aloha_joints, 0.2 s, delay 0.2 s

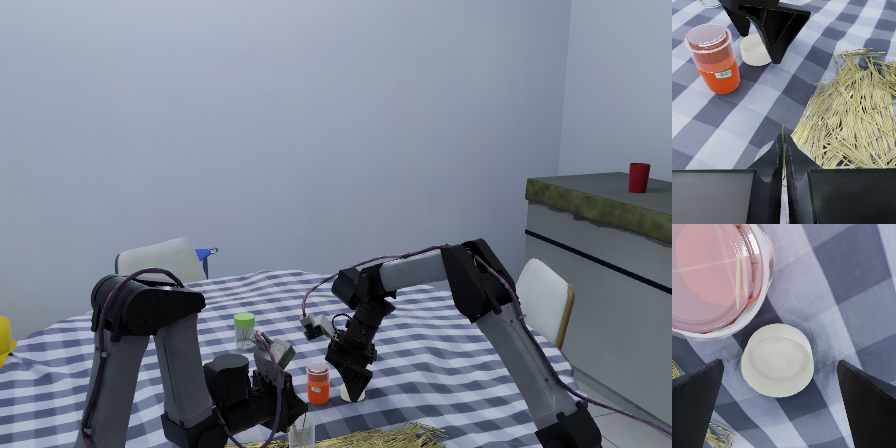R joints 31 133 111 -51 -17 -42, 412 -93 23, 9 40 -91, 97 -25 -1, 85. L joints -52 107 24 79 -1 0, 263 33 71, 62 -78 -7, -78 -62 0, 1. Camera -832 165 676, 96 -17 -23, -18 -98 0
[-0.914, 1.865, 0.419, 1.377, -0.011, -0.002, 0.01, 0.536, 2.319, 1.934, -0.887, -0.301, -0.734, 0.98]

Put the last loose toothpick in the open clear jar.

[-0.914, 1.865, 0.419, 1.377, -0.011, -0.002, 0.28, 0.535, 2.314, 1.933, -0.886, -0.298, -0.735, 0.98]
